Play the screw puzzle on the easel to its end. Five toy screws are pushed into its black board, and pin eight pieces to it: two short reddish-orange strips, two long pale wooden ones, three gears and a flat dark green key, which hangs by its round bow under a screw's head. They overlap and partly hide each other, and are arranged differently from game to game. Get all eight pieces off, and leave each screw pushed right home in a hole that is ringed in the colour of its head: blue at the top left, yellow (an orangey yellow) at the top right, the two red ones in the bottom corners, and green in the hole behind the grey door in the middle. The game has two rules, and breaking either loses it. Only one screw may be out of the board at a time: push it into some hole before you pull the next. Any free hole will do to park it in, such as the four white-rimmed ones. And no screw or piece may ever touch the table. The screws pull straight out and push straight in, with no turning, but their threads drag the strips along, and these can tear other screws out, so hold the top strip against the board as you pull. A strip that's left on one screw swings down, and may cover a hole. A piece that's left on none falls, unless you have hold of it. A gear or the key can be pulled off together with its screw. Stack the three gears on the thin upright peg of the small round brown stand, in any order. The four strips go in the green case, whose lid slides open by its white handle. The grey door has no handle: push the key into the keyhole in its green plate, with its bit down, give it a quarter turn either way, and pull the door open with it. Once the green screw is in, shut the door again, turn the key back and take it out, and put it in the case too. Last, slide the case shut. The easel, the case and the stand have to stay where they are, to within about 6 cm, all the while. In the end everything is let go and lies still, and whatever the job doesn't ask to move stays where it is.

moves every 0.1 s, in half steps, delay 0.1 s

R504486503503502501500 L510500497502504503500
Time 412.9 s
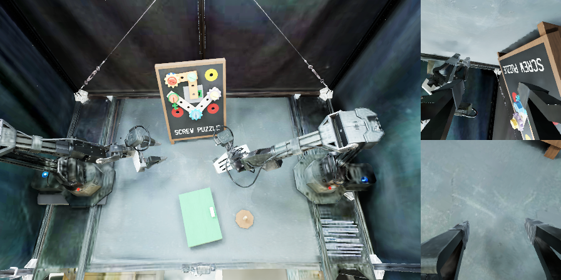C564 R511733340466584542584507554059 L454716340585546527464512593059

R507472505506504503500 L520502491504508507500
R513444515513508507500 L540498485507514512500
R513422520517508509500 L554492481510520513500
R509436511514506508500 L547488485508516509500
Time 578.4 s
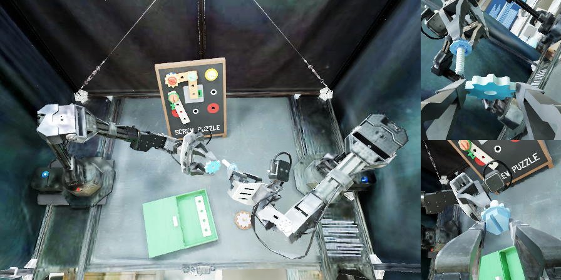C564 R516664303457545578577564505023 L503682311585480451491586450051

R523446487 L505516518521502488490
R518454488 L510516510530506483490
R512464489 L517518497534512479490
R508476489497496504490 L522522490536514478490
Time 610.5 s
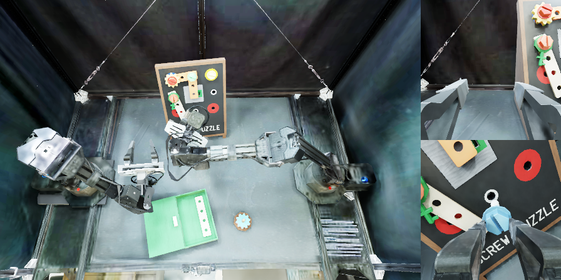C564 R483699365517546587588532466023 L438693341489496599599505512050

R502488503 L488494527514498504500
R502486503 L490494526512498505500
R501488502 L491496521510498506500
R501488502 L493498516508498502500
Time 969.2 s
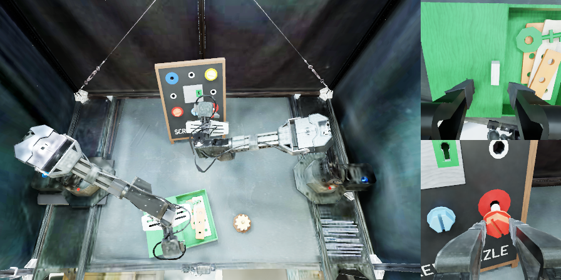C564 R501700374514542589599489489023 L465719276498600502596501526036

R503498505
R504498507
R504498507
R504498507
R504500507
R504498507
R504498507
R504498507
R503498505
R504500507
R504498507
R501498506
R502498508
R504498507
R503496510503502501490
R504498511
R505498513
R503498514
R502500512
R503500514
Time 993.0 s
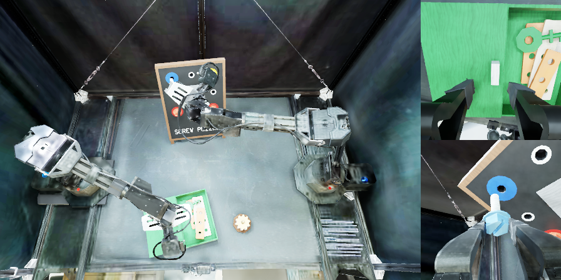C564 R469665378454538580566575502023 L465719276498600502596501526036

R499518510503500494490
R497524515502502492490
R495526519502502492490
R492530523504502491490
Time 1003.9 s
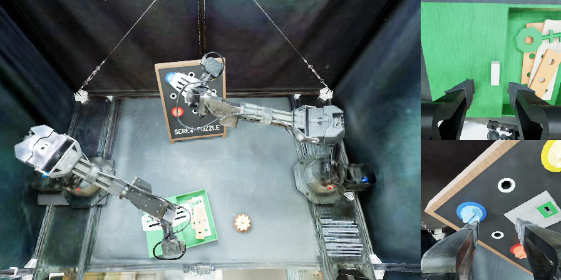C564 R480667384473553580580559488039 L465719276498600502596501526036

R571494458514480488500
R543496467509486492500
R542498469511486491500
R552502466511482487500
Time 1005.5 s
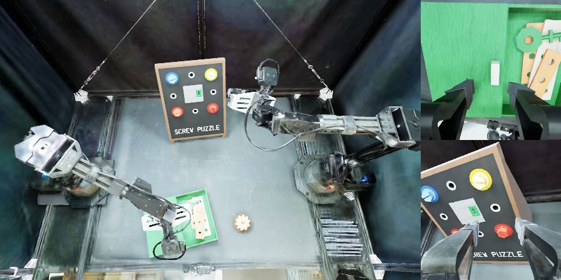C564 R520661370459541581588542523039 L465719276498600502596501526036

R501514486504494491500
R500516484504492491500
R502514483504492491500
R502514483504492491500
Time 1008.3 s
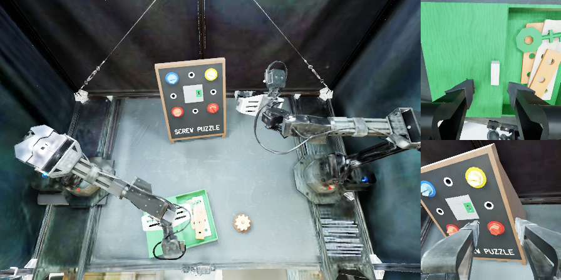C564 R525660368457540581588539527039 L465719276498600502596501526036

R483518491502496495500
R482516489502496495500
R482516489502496495500
R482518489499496494500
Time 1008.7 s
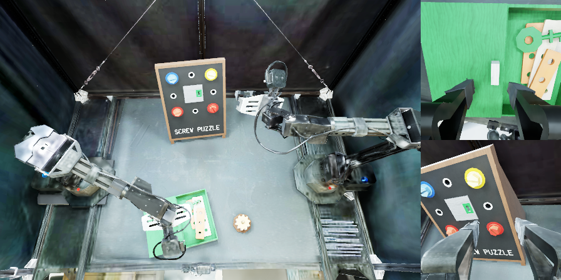C564 R525660369457540581588539527039 L465719276498600502596501526036

R482518489499496494500
R483518491499496494500
R483514491502496495500
R484514493502496495500
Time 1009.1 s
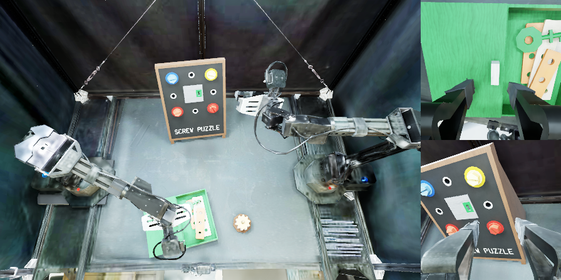C564 R525660368457540581588539527039 L465719276498600502596501526036

R484516493502496495500
R484516493502498495500 L498506497
R483516491502496495500 L496510493500504500500
R483516491501496493500 L497514490
R484516493501496493500 L493518488
R486518492501498493500 L494520494
R486514492 L495520496
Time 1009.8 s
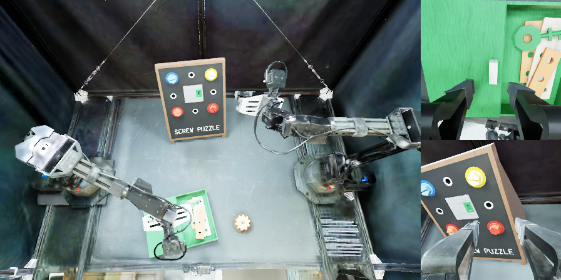C564 R525660368457540581588539527039 L466720276499600501597500526036

R483516491502496495500 L498522497
R482516489500496496500 L496520497
R484514493502496495500 L496522497
R483516491502496495500 L498524497
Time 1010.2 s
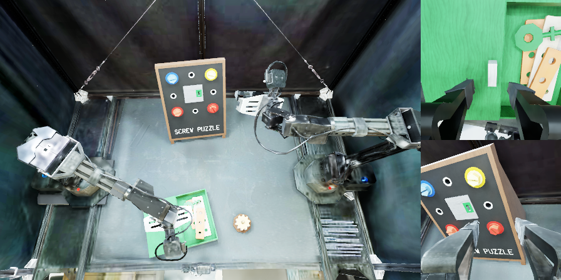C564 R525660368457540581588539527039 L467722275499600501597500526036

R484516493502496495500 L499524498
R484516493501498493500 L497520499
R486518492499498494500 L496520500
R485518490500498496500 L497520499
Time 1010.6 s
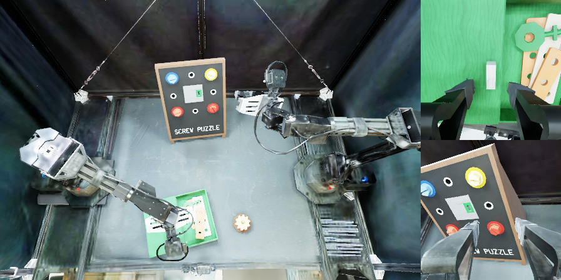C564 R525660368457540581588539527039 L467725275499600501597500526036

R483516491500496496500 L496520500
R483516491502496495500 L496520500
R483516491501496493500 L496522500
R484516493501496493500 L494524501
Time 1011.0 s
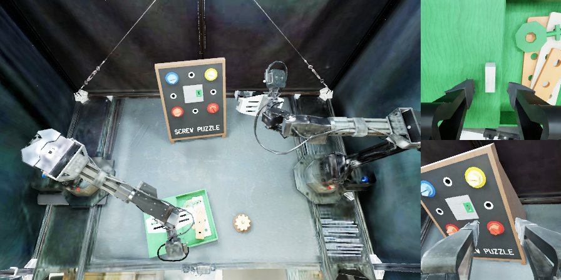C564 R525660368457540581588539527039 L467727275499600501597500526036

R484516493500498496500 L494524501
R484516493502498495500 L494518501
R483516491502496495500 L497518502
R484516493502496495500 L494522501
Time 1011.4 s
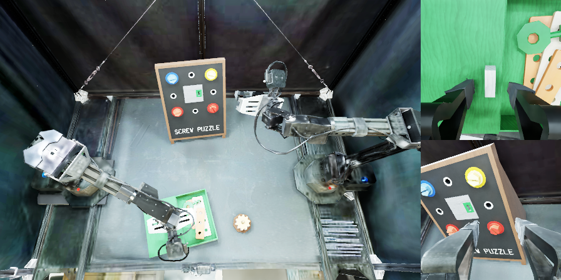C564 R525660368457540581588539527039 L467729275499600501597500526036

R485518490501496493500 L494526501
R486518492501498493500 L494526501
R486516492501498493500 L494518501
R486516492 L500500500500500500500
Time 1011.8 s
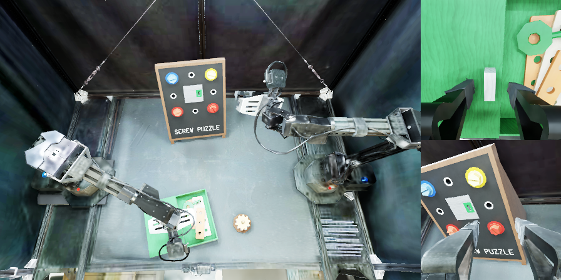C564 R525660368457540581588539527039 L468731275500600501597500526036

R483516491500496496500 L500500500500500500500
R482516489500496496500 L499500498
R482516489500496496500 L500498500
R483516491500496496500 L499496498
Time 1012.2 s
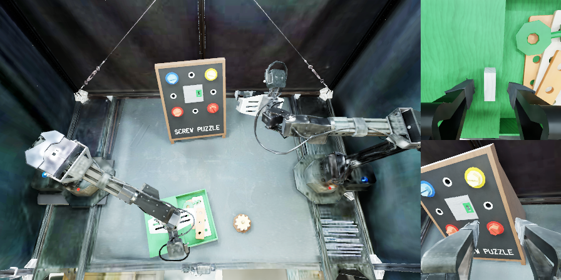C564 R525660368457540581588539527039 L468731275500600501597500526036

R483516491501496493500 L499496498
R484516493501496493500 L501496497500500500490
R483516491502496495500 L505492497499500498490
R483516491500498496500 L511492499499500498489
R484516493502498495500 L515492503500500500493
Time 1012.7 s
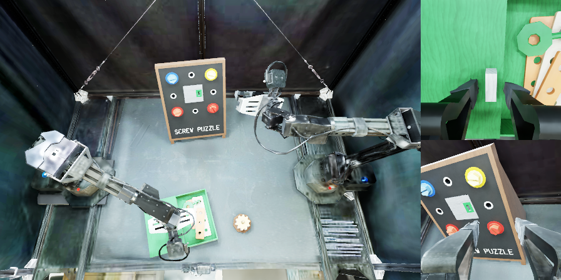C564 R525660368457540581588539527039 L468731275499600501597500526026

R484516493501498493500 L532492507
R483518491499496494500 L545494511
R483518491500496496500 L563496518
R483516491502496495500 L576494521
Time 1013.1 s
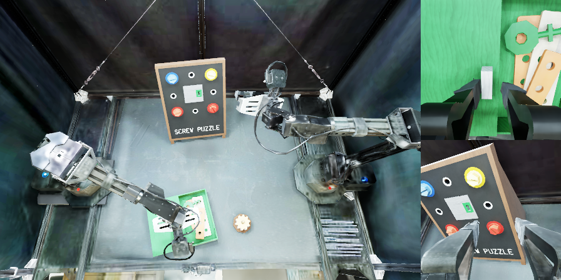C564 R525660368457540581588539527039 L473730276499600501597501525021

R483514491502496495500 L583494522
R484514493502498495500 L584494524
R483516491501496493500 L557494516
R486516492499498494500 L551494513498500497500
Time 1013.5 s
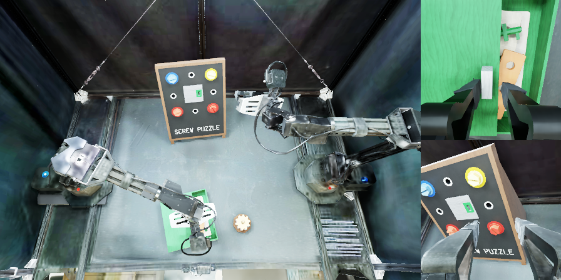C564 R525660368457540581588539527039 L485730279499600501597501526021

R486516492 L550494511
R484514493502498495500 L552492512
R483514494502496495500 L545492511
R483514491502496495500 L538492511
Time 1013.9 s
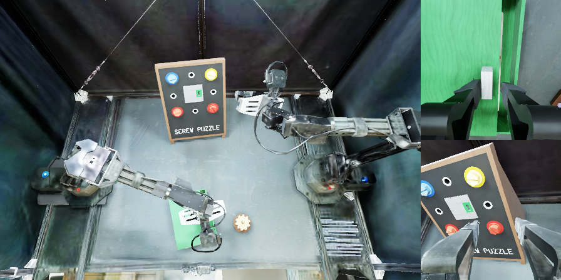C564 R525660368457540581588539527039 L493730281499600501597501526021

R483516491502496495500 L532494507
R484514493502498495500 L528492509
R483516491502496495500 L519492505
R483516491502496495500 L518492504
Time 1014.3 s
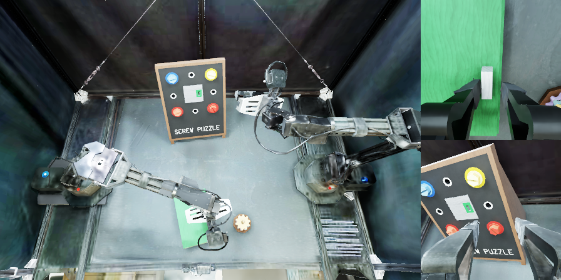C564 R525660368457540581588539527039 L497730282499600501597501526021

R483516491501496493500 L519492505
R486516492500496496500 L522490506
R486516492 L524490505
R484516493500498496500 L524490510
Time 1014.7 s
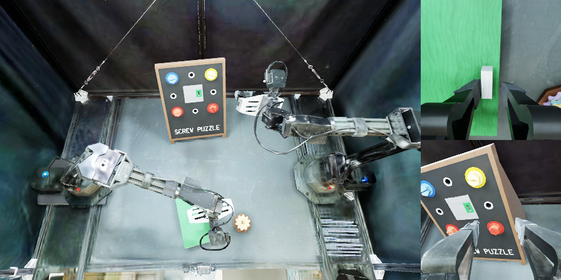C564 R525660368457540581588539528039 L499730282498600501597502525021

R486518492501498493500 L518492508
R484516493501498493500 L517492509
R483516491501496493500 L516490512
R482516489500496496500 L515492510
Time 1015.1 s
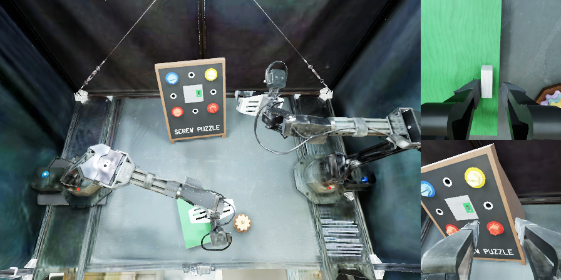C564 R525660368457540581588539527039 L499730282498600501597502525021

R483516491500496496500 L515492510499496494500
R483516491502496495500 L515490510499498494500
R483516491502496495500 L513492511
R483518491501496493500 L512490509
R484518493501498493500 L513492511
R484518493499498494500 L512492509
R484516493502496495500 L511492508
R483516491 L510492510
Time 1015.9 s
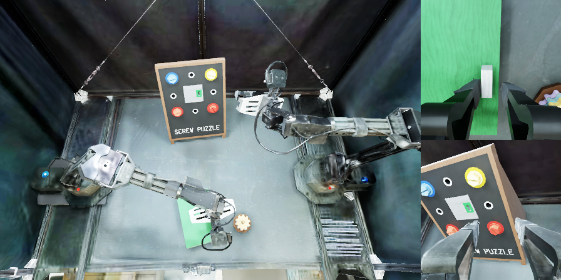C564 R525660368457540581588539527039 L500730282498600500597501525021

R484518493502498495500 L510492510
R486516492499498494500 L510492510
R483520491499496494500 L510492510
R483518491499496494500 L508492507
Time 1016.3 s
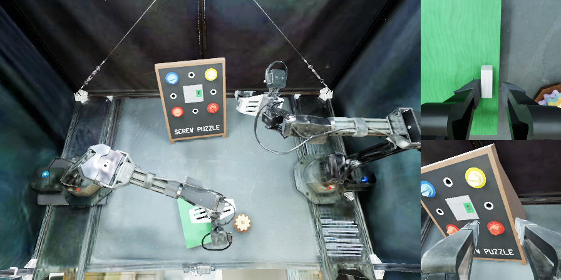C564 R525660368457540581588540527039 L500730282499600500597501525021

R483516491501496493500 L507492508
R484516493502498495500 L508492509
R484516493502498495500 L508492507
R484516493502498495500 L508492509
R484516493501498493500 L508492509
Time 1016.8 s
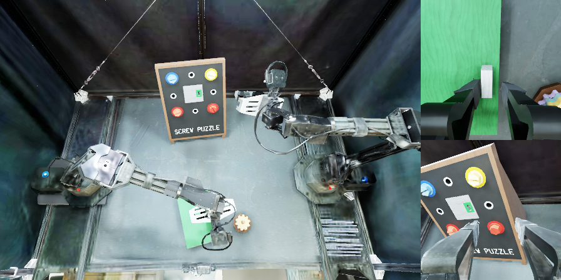C564 R525660368457540581588540527039 L500730282499600500597501525021

R483516491501496493500 L508492509
R482516489502496495500 L507492508
R483514491502496495500 L508492507
R482516489501496493500 L507492508
R483516491500496496500 L508492507
R483518491501496493500 L507492508
R483518491501496493500 L505488509501498497511
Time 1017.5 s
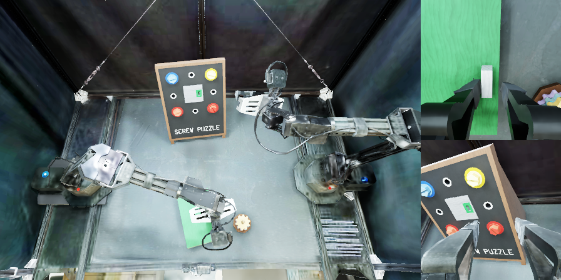C564 R525660368457540581588539527039 L500730282499600500597501525021

R484514493502496495500 L506482510500498496511
R483518491501496493500 L501486506499498498507
R483516491502496495500 L500484496
R484518493501496493500 L502476495
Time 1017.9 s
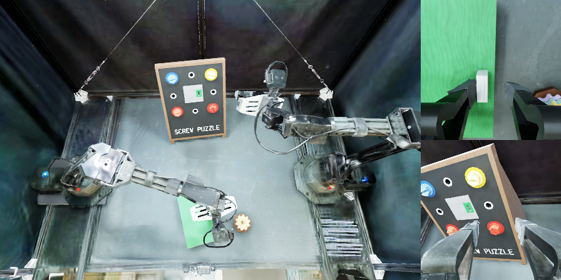C564 R525660368457540581588539527039 L501730284500600500596500527031

R484516493502498495500 L502470495498500497500
R483516491500496496500 L499456489
R483516491501496493500 L498442485
R483516491501496493500 L482426489499502498506
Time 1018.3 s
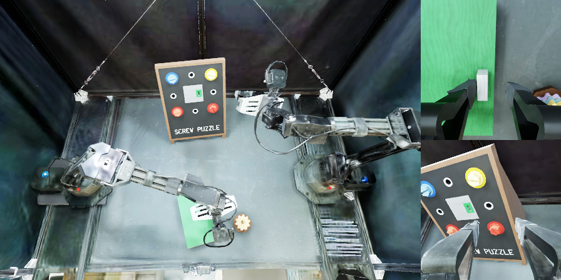C564 R525660368457540581588540527039 L501728284500600500596500527032

R486516492501498493500 L468418493499502498506
R484518493501498493500 L447414500499502498510
R484516493502498495500 L427414504500502500508
R482516489502496495500 L415430508499502503511
